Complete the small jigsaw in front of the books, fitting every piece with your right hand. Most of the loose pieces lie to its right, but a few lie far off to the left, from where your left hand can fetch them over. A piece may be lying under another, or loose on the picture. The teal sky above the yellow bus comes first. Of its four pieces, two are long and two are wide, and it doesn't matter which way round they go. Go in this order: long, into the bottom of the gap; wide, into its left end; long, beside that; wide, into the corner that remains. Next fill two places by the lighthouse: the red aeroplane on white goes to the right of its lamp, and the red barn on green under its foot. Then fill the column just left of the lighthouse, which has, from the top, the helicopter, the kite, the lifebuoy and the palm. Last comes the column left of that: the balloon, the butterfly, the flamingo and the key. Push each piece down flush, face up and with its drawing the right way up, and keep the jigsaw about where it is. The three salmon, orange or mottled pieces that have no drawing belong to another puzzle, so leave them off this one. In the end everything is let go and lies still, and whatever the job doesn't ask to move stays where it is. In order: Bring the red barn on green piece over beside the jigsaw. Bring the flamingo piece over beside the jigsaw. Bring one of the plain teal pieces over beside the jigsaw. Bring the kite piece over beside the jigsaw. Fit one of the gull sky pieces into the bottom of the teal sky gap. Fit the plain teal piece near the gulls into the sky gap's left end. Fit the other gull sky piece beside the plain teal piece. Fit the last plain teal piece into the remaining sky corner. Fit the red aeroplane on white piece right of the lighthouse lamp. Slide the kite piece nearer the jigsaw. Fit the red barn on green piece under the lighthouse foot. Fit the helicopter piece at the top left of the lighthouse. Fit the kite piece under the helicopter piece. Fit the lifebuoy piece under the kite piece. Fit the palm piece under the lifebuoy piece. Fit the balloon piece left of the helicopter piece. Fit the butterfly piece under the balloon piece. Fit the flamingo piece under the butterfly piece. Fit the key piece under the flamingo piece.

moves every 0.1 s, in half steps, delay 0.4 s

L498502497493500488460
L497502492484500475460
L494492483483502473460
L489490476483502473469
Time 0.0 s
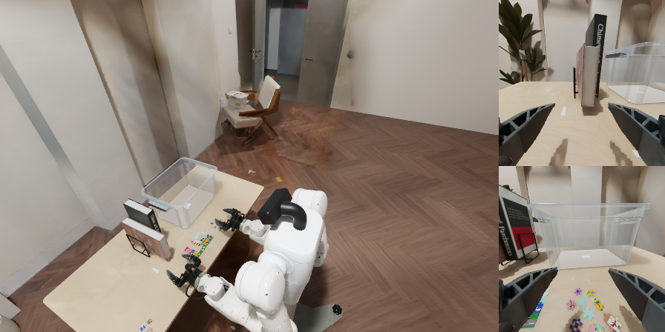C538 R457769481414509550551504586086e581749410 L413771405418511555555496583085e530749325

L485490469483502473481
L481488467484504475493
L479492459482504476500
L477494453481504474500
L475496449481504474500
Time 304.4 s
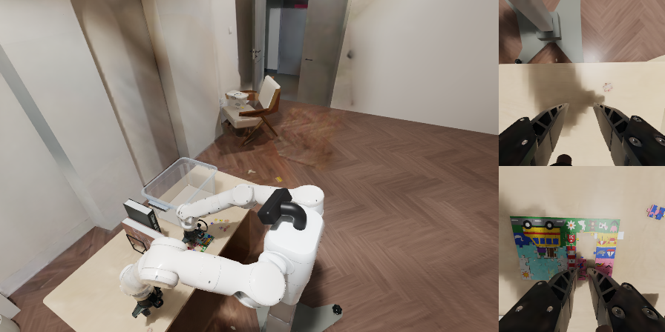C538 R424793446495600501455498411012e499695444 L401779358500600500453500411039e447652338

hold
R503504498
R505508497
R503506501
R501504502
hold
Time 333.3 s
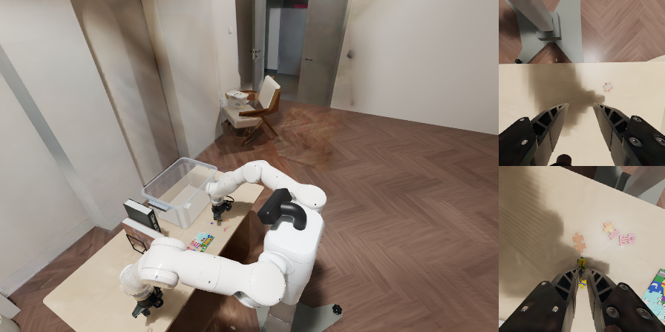C538 R457794490500600500485500401013e512677468 L401779358500600500453500411039e447652338

R465478434500512500500e473476465
R468482442498508501500e475480464
R471486450503506501500
R469492444502510499500
R465492430498508501500
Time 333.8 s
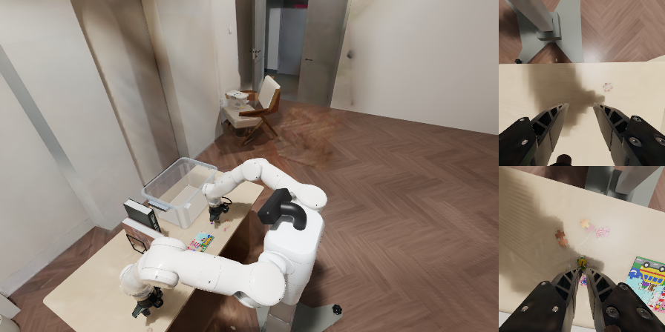C538 R453789481500600500476500403013e510673466 L401779358500600500453500411039e447652338

R478494457
R479498459500506500500
R470500448501510502500
R462504429501508502500
R479504456
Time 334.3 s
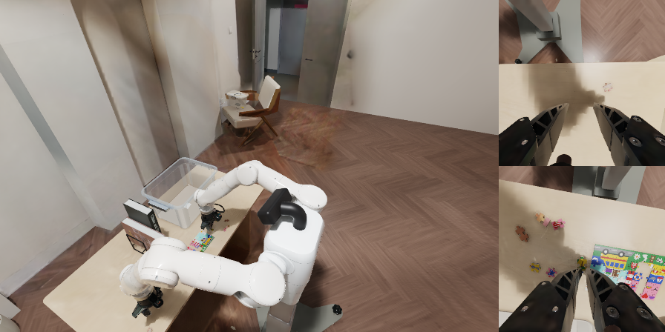C538 R446787467500600500468500405013e504671457 L401779358500600500453500411039e447652338

R478508457498506501500
R475510457498510501500
R474510448498508501500
R482508464
R485508472500506500500
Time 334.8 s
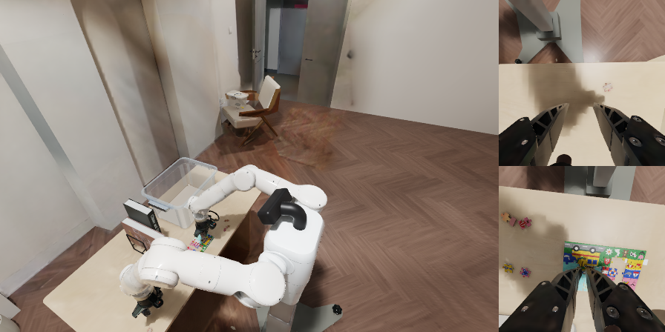C538 R440788455500600500462500408013e501673450 L401779358500600500453500411039e447652338

R487508475500508500500
R488508477
R491506482500504500500
R493506485500506500500
R492506484e502516503
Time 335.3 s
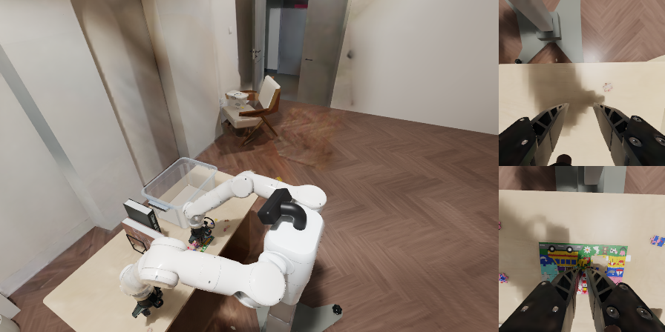C538 R435790446500600500456500410013e498678445 L401779358500600500453500411039e447652338

R494504487498504501500e503514508
R496506490
R497508499
R498506501
hold
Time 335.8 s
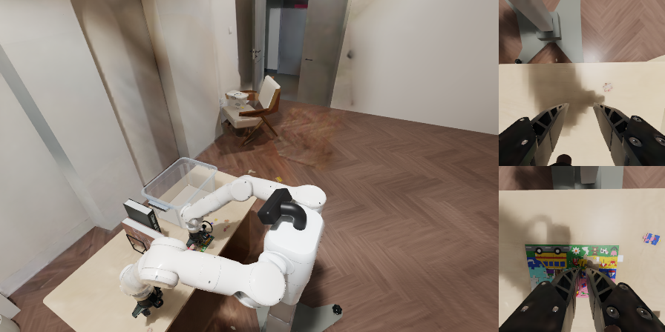C538 R434792442500600501453501412013e497681443 L401779358500600500453500411039e447652338

hold
hold
R499500498
R501500497
hold
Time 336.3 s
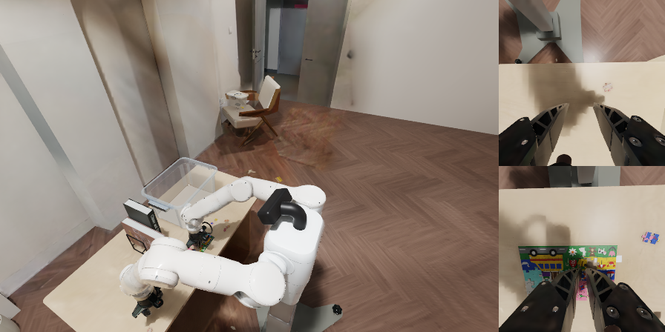C538 R433793442500600500452500413013e497683444 L401779358500600500453500411039e447652338

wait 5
R500500500500498500514
R500500500500498500505
hold
hold
hold
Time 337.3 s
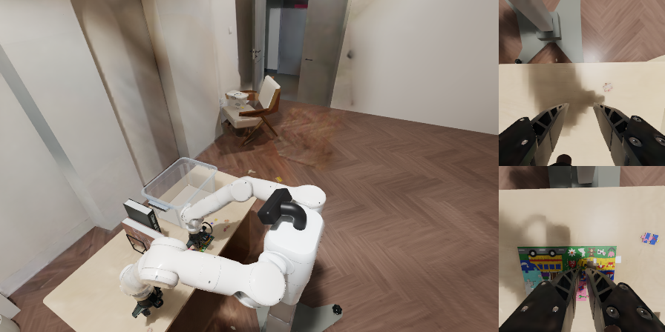C538 R433793442500600500452500412015e497683444 L401779358500600500453500411039e447652338

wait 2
R498498501
R498496501
R498496501500500500481
R498498501500500500481
R500500500500502500494
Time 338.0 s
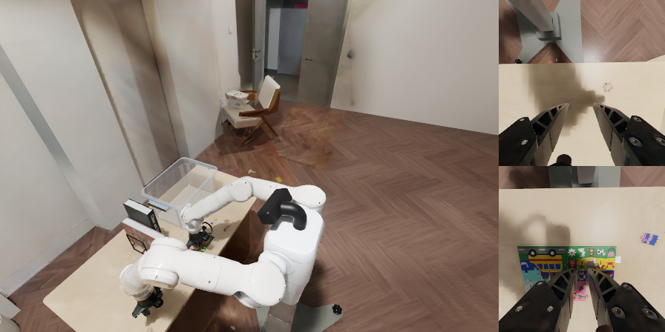C538 R433793441500600500452500412018e497683444 L401779358500600500453500411039e447652338

hold
hold
hold
R502504499
R503508498
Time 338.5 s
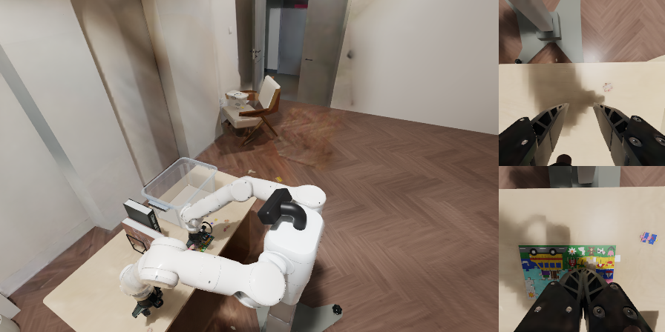C538 R433793442500600500452500412000e497682444 L401779358500600500453500411039e447652338

R503508498
R503506498
hold
hold
hold
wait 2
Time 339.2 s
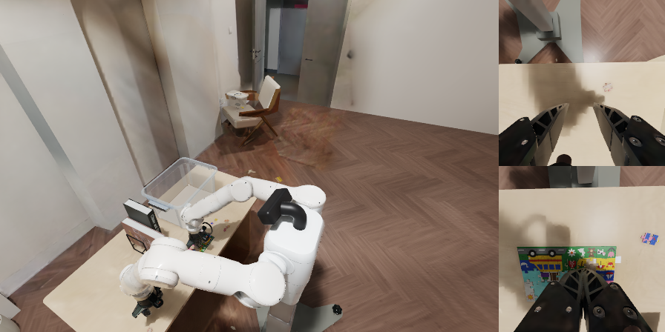C538 R434794441500600500452500412000e498682444 L401779358500600500453500411039e447652338

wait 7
R498492501
R497484502
R503480508500514500524
R509480514500530500524
R520480525500534500516
R529476531501534502500
R540476541500536500500
R545478545500536500500
R549484552500534500500
R551488551500530500500e540474555
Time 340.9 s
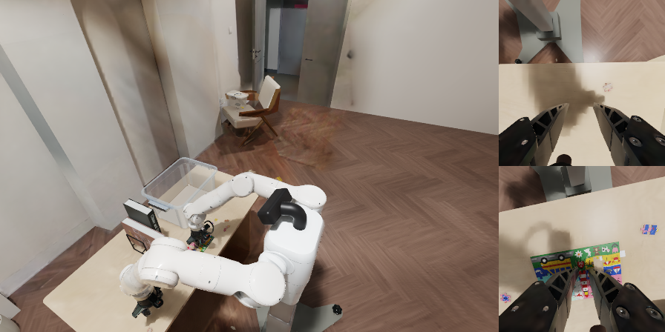C538 R437791445500600500435500424023e499678448 L401779358500600500453500411039e447652338

R535490537500522500500e531484542
R534494531498522501500
R542498540498528501500
R535500537500522500500
R530502533500522500500
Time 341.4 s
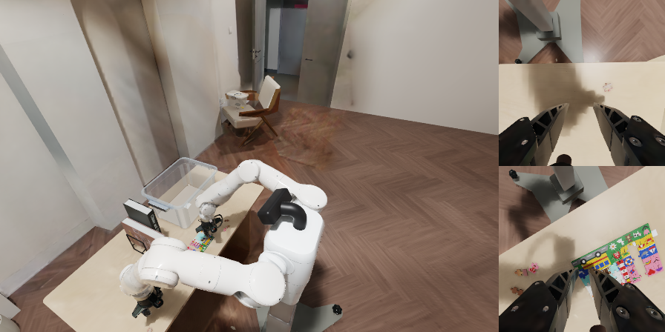C538 R449788457500600501416501446023e507670460 L401779358500600500453500411039e447652338

R529504531498524501500
R531506535500522500500
R523506526500520500500
R517506520498520501500
R515506516498518501500
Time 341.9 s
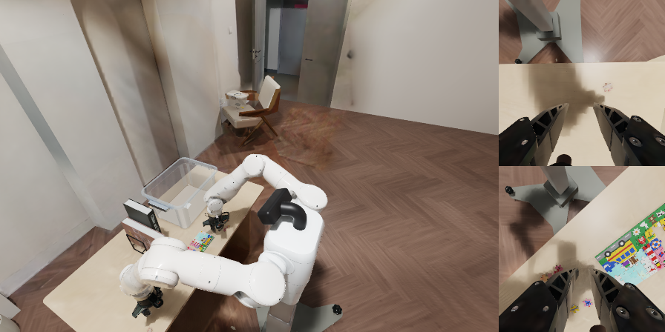C538 R458788465500600500406500465023e513667467 L401779358500600500453500411039e447652338

R515506512500514500500
R511504510500510500500
R508504509500514500500
R508506509500520500500
R509508506498520501500
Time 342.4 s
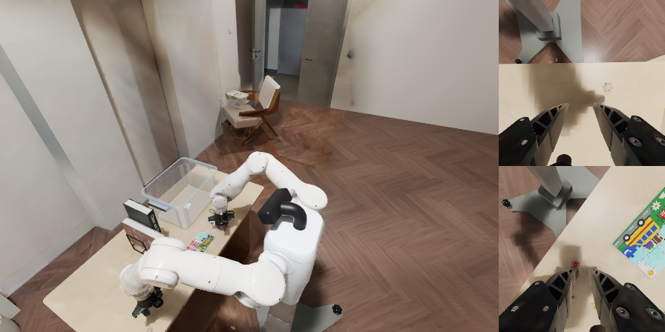C538 R464790471500600500402500482023e517668472 L401779358500600500453500411039e447652338

R507506503498516501500
R503502501498508501500
hold
R496498498
R495498496
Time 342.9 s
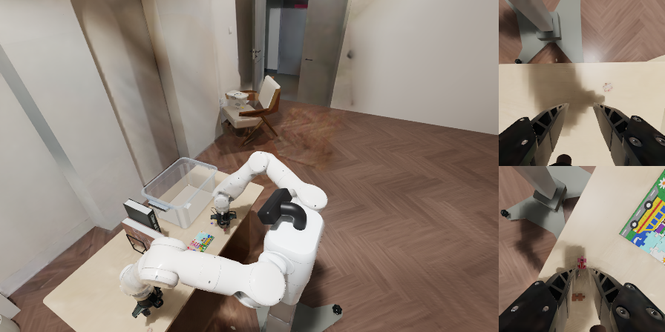C538 R466792474500600501400500496023e519669473 L401779358500600500453500411039e447652338

R495498496
hold
hold
hold
hold
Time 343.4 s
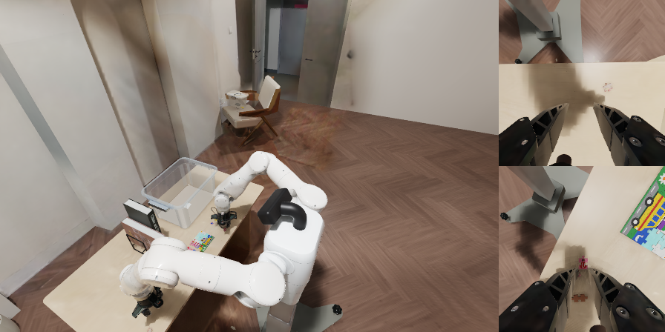C538 R467792474500600500400500498023e520669474 L401779358500600500453500411039e447652338

hold
R502504499
R502508499
R500510500
R498510501
R500506500
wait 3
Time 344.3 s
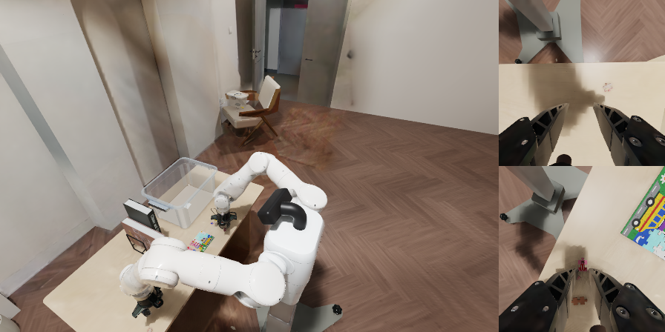C538 R467794474500600500400500498023e519670474 L401779358500600500453500411039e447652338

hold
hold
R500500500500500500487
R500500500500500500487
R501500502500500500492
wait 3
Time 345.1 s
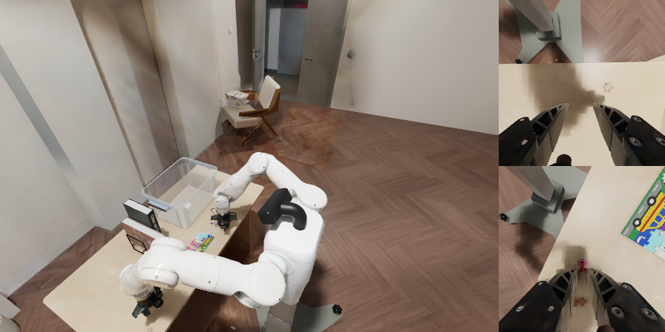C538 R466794474500600500400500498018e519670474 L401779358500600500453500411039e447652338

R500500500500500500507
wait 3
R500492500
R500482500
R489478498502484499500
R480482491502470499500
R462482481500464500500
R452480476500464500500
R440482469501466502500
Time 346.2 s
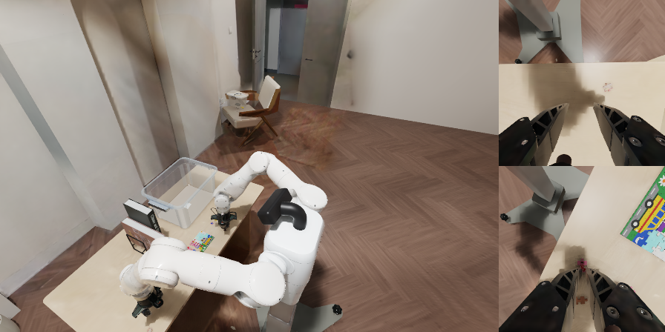C538 R466792473500600500400500496013e519669473 L401779358500600500453500411039e447652338

R437486464501470502500
R451492472500478500500
R451494472500478500500
R442496468502476499500
R440496465501478502500
